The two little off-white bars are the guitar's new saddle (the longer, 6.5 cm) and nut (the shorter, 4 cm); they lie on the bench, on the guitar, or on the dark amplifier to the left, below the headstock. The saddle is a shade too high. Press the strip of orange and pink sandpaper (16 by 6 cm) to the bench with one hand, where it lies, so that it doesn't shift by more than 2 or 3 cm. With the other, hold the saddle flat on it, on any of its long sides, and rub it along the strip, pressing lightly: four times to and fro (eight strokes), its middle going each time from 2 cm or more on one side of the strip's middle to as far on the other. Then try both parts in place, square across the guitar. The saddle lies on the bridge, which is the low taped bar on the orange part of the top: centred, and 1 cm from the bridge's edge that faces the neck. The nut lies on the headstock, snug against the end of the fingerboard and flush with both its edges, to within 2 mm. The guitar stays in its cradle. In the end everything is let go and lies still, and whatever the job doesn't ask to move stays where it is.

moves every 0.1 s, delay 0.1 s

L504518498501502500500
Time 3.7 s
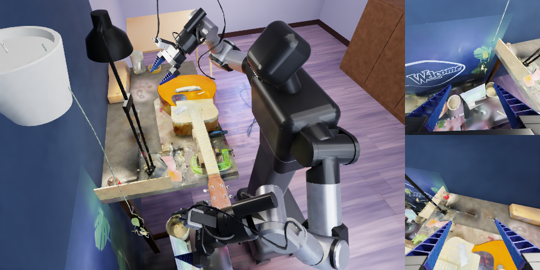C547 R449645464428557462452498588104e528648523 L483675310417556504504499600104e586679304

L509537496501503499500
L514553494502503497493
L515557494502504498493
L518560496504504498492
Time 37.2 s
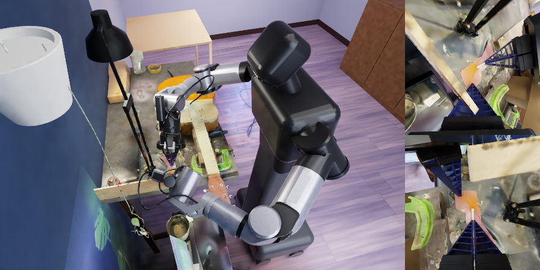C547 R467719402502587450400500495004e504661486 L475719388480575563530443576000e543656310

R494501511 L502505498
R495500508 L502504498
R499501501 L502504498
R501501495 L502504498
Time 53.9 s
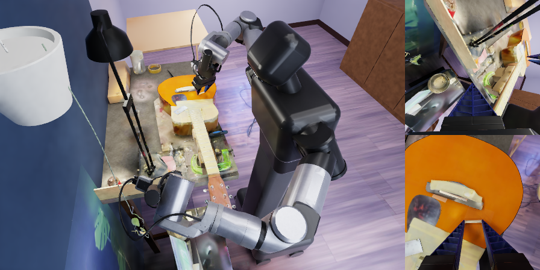C547 R499692500478592532583501555042e551619532 L473687360480575563530444577000e547641303

R499500500500500501495
R500500500500500500495
R498493494500498500505
R496486488500495500500
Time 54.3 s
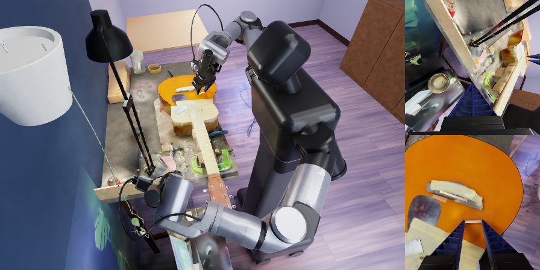C547 R499691500478592532583501556042e550618531 L473687360480575563530444577000e547641303

R490482472500484500500
R487481459500475499500
R487482453500472499500
R489484452499471499500
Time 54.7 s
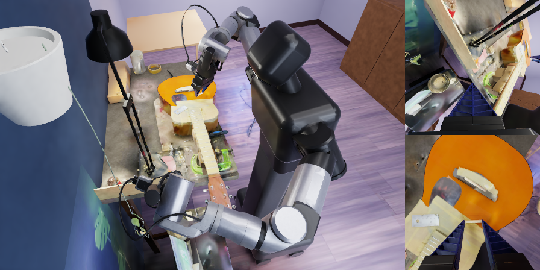C547 R496685487473593525565499576042e543612527 L473687360480575563530444577000e547641303

R491486452499471499500
R492487452499472499500
R494488452499472499500
R495489451499472499500
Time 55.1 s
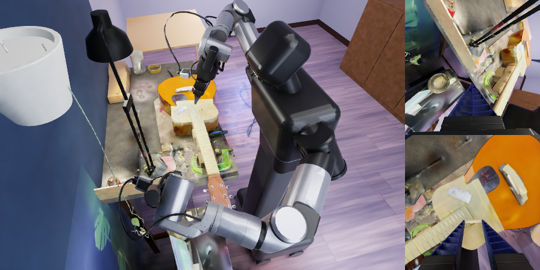C547 R493680466468594511527498596042e535602519 L473687360480575563530444577000e547641303

R497490451500472499500
R498491452500472499500
R500492452499472499500
R501493452499473498500
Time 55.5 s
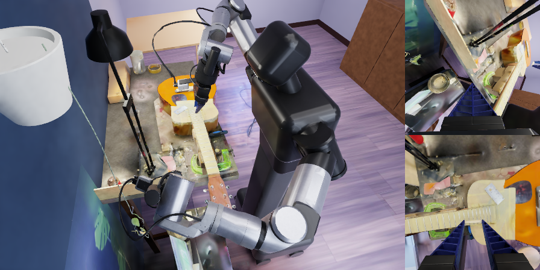C547 R493676446469595496484498599042e528594508 L473687360480575563530444577000e547641303

R503494452498472499500
R503495452497472501500
R506497452497473502500e491491477
R507498452496473502500e491492477
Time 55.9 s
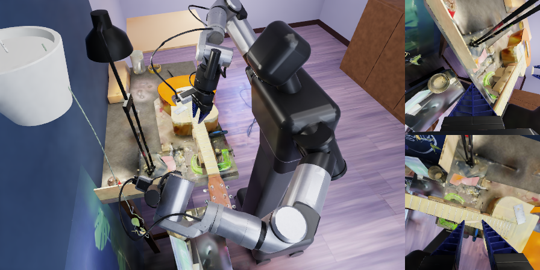C547 R495674425474595481444501583042e522590498 L473687360480575563530444577000e547641303

R508499454496472502500
R510501455496472502500
R512503455496472501500
R512505455496473501500
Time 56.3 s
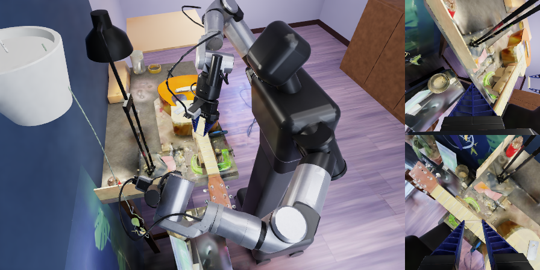C547 R499674406482593467415502552042e517589488 L473687360480575563530444577000e547641303

R513508456496473502500
R515510458496472502500
R516512460496473501500
R516514460496473501500
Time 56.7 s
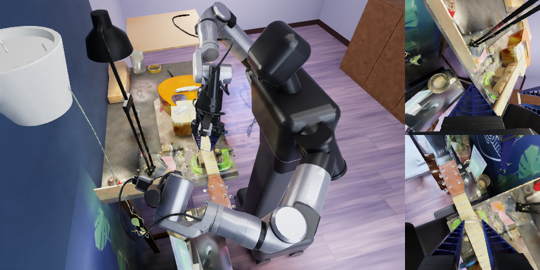C547 R505678388496590458401501512042e510593477 L473687360480575563530444577000e547641303

R515515466496476501500
R513514472497480500500
R506507485498489500500
R501501495
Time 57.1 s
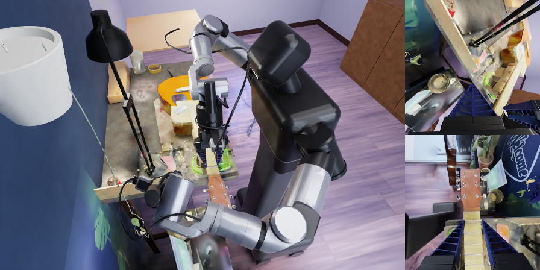C547 R511684376510589455402500479042e504600468 L473687360480575563530444577000e547641303

hold
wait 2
R500500497
R501500495
R502501494
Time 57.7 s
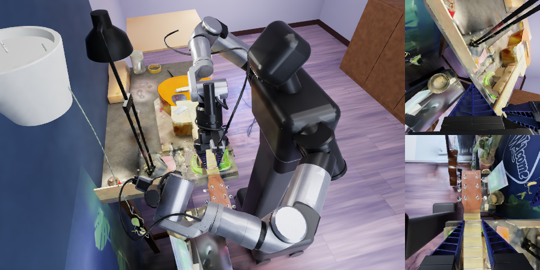C547 R511684374510588454402500478042e504601467 L473687360480575563530444577000e547641303

R501500496
R501500495
R502500494
R502500494
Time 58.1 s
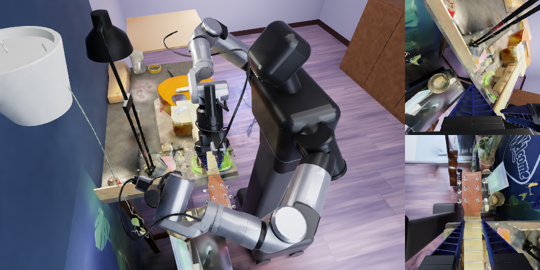C547 R512685373511588454402500478042e503601465 L473687360480575563530444577000e547641303

R501499496
R501500495
R501500494
R502500493
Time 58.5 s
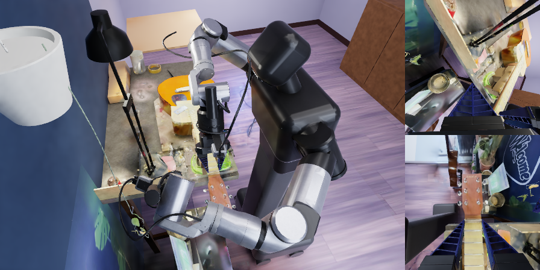C547 R512685371511588454402500478042e503601463 L473687360480575563530444577000e547641303

R501499496
R501501496
R501502495
R501503496
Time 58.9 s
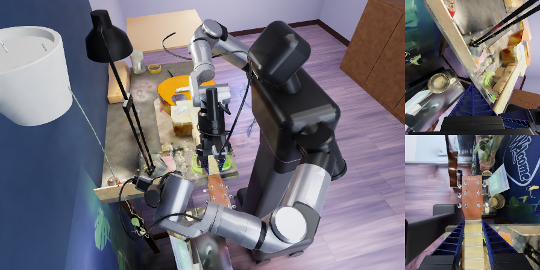C547 R513685369511588454402500478042e503601461 L473687360480575563530444577000e547641303

R500504498
R499506500
R500505500
R501506501
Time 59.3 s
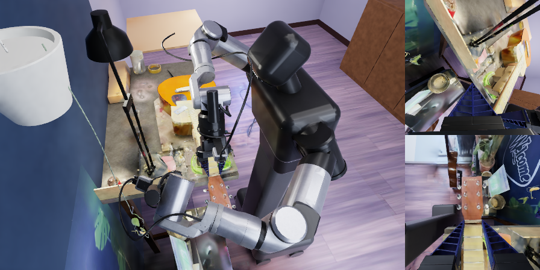C547 R513686368510588454402500478042e503602460 L473687360480575563530444577000e547641303

R501507501
R500506501
R501504501
R501504500
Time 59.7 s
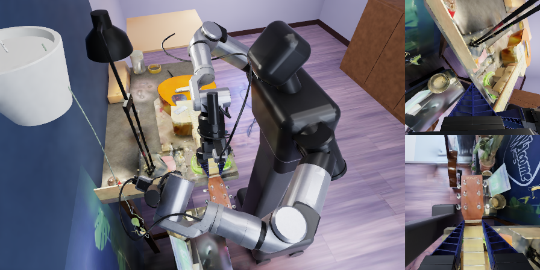C547 R513688368510588454402500478042e503602460 L473687360480575563530444577000e547641303

R500505501
R500505501
R501504501
R501504501
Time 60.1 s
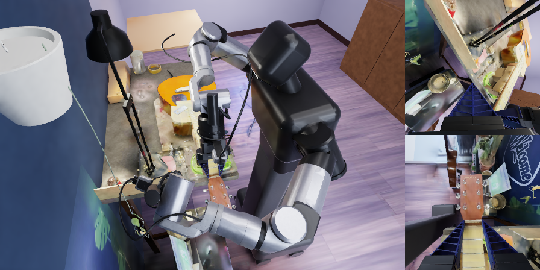C547 R513689368510588454402500478042e503603460 L473687360480575563530444577000e547641303

R500500500
hold
hold
hold
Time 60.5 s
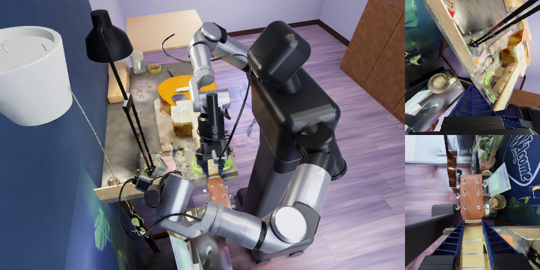C547 R512689368510588454402500478042e503603459 L473687360480575563530444577000e547641303

hold
R502500501
R502500501499499500500
R502500501
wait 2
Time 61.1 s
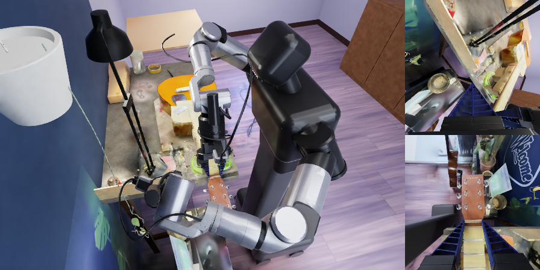C547 R513689368511588453403500477042e503603460 L473687360480575563530444577000e547641303

hold
R499500500
hold
R498500500500501500514
R499500500500501500508
hold
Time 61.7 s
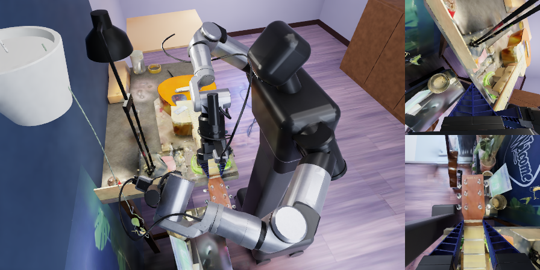C547 R513689368511588453403500478049e503603460 L473687360480575563530444577000e547641303

hold
hold
hold
hold
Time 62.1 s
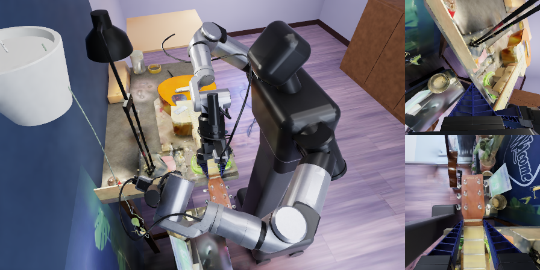C547 R513689368511588453402500478051e503603460 L473687360480575563530444577000e547641303

R500500496
R501500493
R501500494
R501499497500500500481
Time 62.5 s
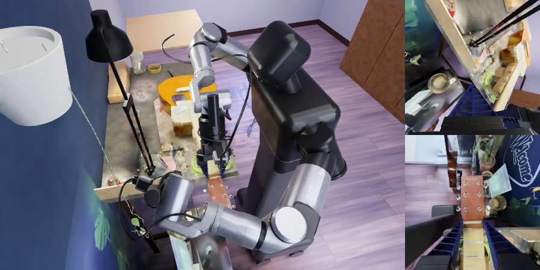C547 R513689367510588453402500478051e503603459 L473687360480575563530444577000e547641303

R501499499500500500481
R501500499500500500491
hold
hold
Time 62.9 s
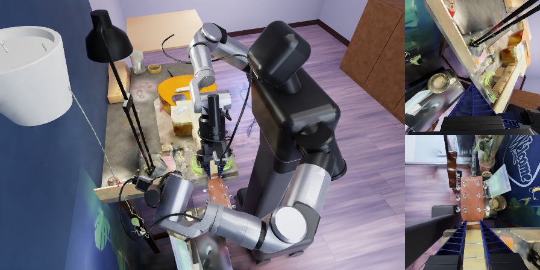C547 R513689366510588453402500478033e503603458 L473687360480575563530444577000e547641303

hold
R500499502
R499499504
R499499505
R499500506
R499500506
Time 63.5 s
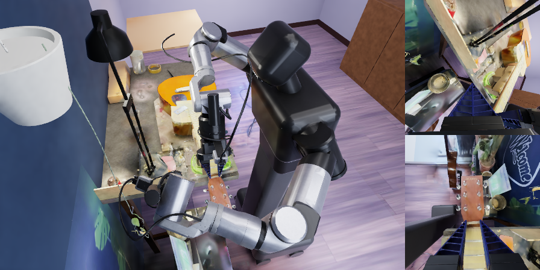C547 R513689368510588453402500478033e503603459 L473687360480575563530444577000e547641303

R499501505
R499502503
R499501501
hold
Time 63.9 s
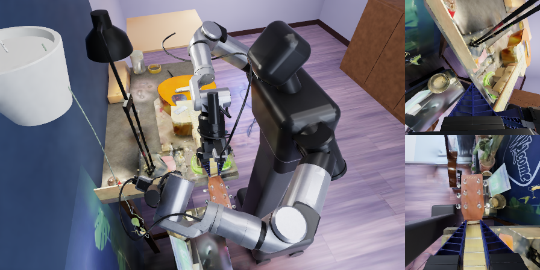C547 R513689369510588453402499478033e503603461 L473687360480575563530444577000e547641303

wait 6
R501501497
R502500494
R503500493
R502498495
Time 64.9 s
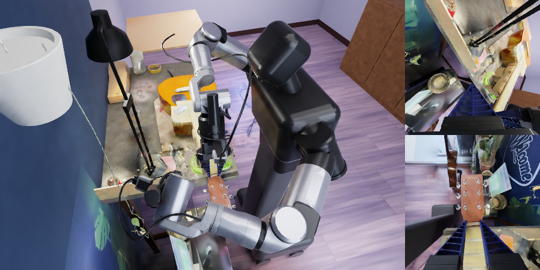C547 R513689368510588454402500478033e503603460 L473687360480575563530444577000e547641303

R501498496
R501498497
R501498498500499500490
R501498498500499500490
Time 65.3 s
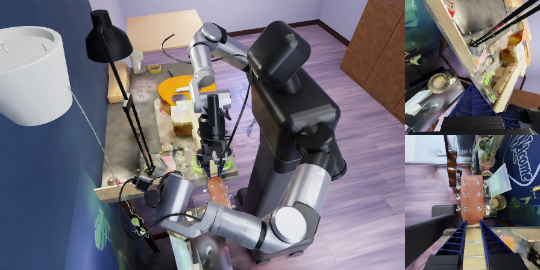C547 R513689367510588454402500478031e503603459 L473687360480575563530444577000e547641303

R501498497499500500494
R502499498
R502499498
R501499498
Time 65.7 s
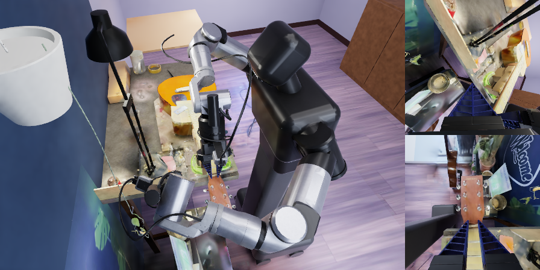C547 R513689367510588454402500478023e503603459 L473687360480575563530444577000e547641303

R500499501
R499499503
R499500502
R500500502
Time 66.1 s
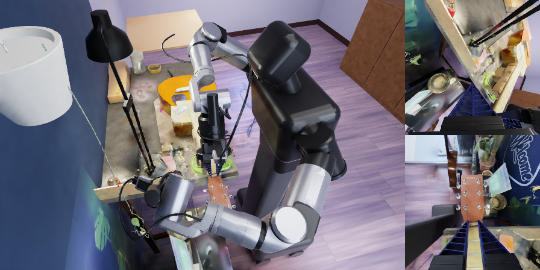C547 R513689368510588454402500478023e503603460 L473687360480575563530444577000e547641303

R500500503
R500500502
hold
hold
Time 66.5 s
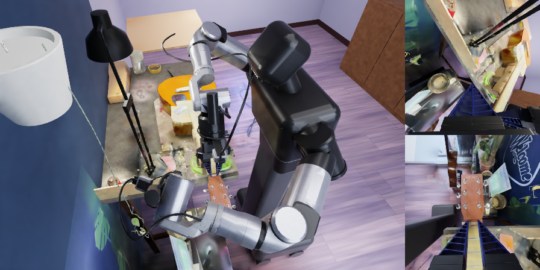C547 R513689369510588453402500478023e503603461 L473687360480575563530444577000e547641303

hold
R501500498
R501499496
R501499496
R501499497
R501498498
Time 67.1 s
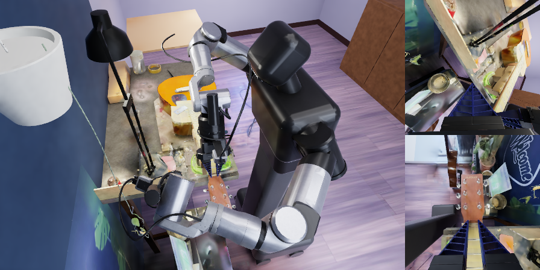C547 R513689368510588453402500478023e503603460 L473687360480575563530444577000e547641303

R501498498500500500540
R501498498500500500540
R500498498500500501528
R500498498499499501509
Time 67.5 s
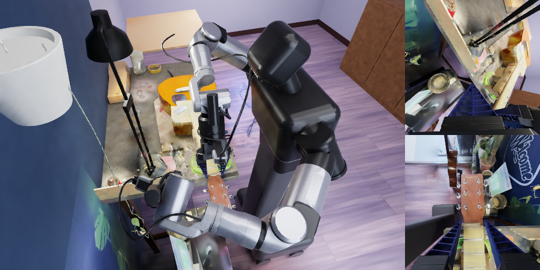C547 R513689368510588454402500478059e503603460 L473687360480575563530444577000e547641303

R501499498
R501499498
R500499498
R500499498
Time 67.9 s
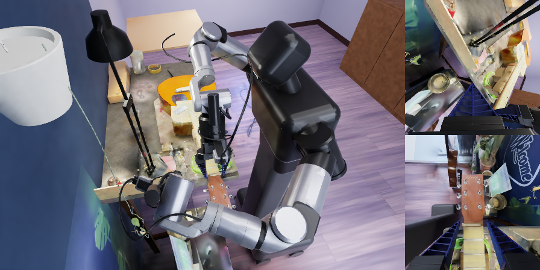C547 R513689368510588454403499477064e503603460 L473687360480575563530444577000e547641303

R500499501
R499499503
R498499504
hold
hold
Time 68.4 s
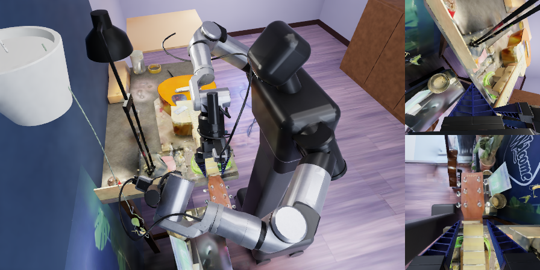C547 R513689370510588454403499478064e503603461 L473687360480575563530444577000e547641303

R501499498500500500489
R501499498500500500489
R500499499500500500494
hold
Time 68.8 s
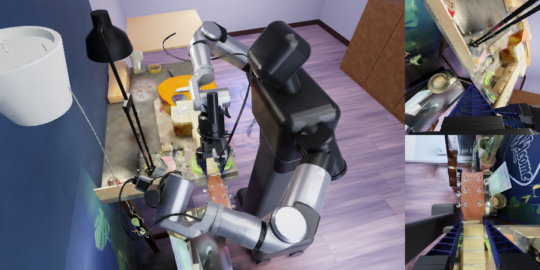C547 R513689370510588454403500478055e503603461 L473687360480575563530444577000e547641303

hold
hold
R501499498499500500494
R501499499500500500494
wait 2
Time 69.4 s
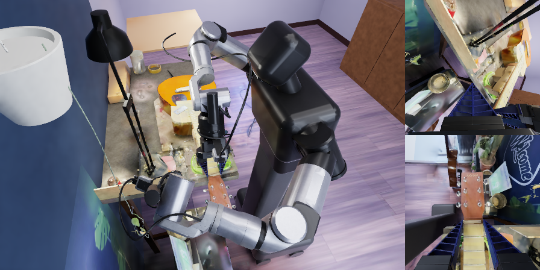C547 R513689370510588454402500478050e503603461 L473687360480575563530444577000e547641303

hold
hold
R500499499499500500494
R500500499499500500494
hold
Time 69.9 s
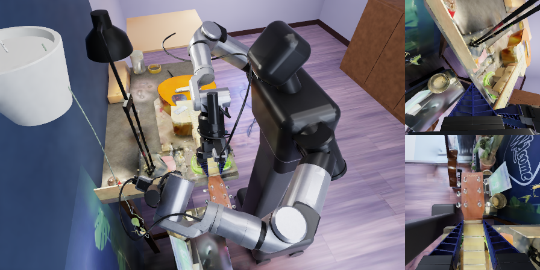C547 R513689370510588454403500478046e503603461 L473687360480575563530444577000e547641303

hold
hold
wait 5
R500500500500500500515
R500500500500500500515
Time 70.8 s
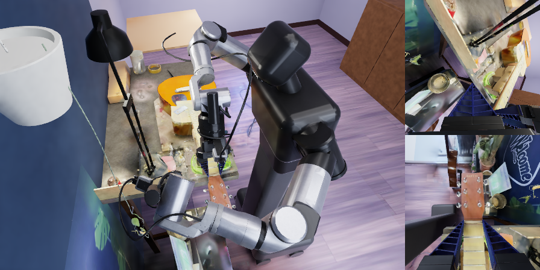C547 R513689369510588453403499478048e503603461 L473687360480575563530444577000e547641303

R500500501501500500509
hold
hold
hold
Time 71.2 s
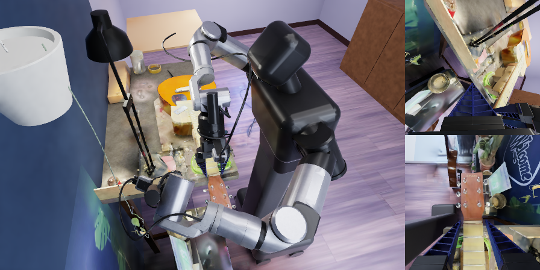C547 R513689370510588453402500478059e503602461 L473687360480575563530444577000e547641303

hold
R504491502
R508483503
R501474503
R492470503
R491480500
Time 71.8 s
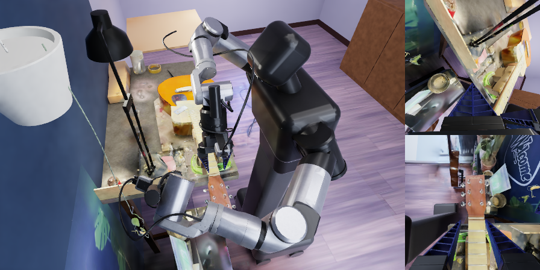C547 R514682371511588454403500477059e504600463 L473687360480575563530444577000e547641303

R496493498
R500500500
hold
hold
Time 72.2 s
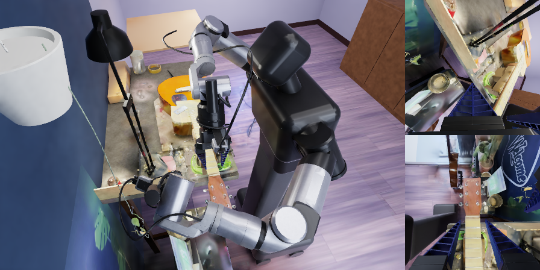C547 R512679371510588454402500478059e505599464 L473687360480575563530444577000e547641303

hold
hold
hold
hold
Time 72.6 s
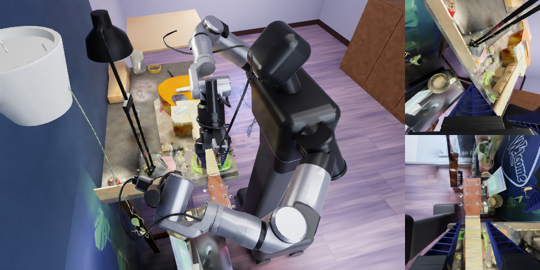C547 R512679371510588454402500478059e505599464 L473687360480575563530444577000e547641303

hold
hold
hold
hold
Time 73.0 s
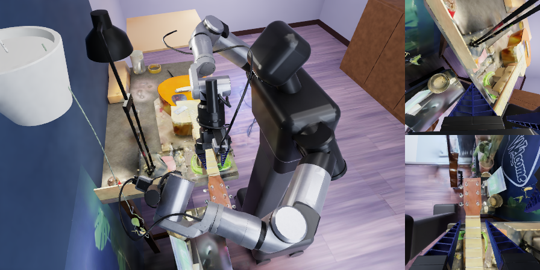C547 R512679371510588454402500478059e505599464 L473687360480575563530444577000e547641303

hold
